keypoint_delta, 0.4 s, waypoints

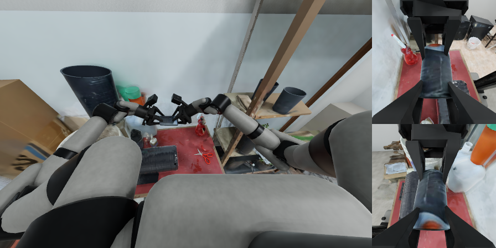R -65 374 390, -83 56 -4, -5 0 100, 33. L -113 373 387, 85 53 4, 5 1 -100, 34. Base. Camera 690, 0 72 69, 100 -1 0

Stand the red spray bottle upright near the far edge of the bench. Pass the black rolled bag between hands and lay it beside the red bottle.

R500500500500500505500500494 L500500500500500504500500496 B500500500
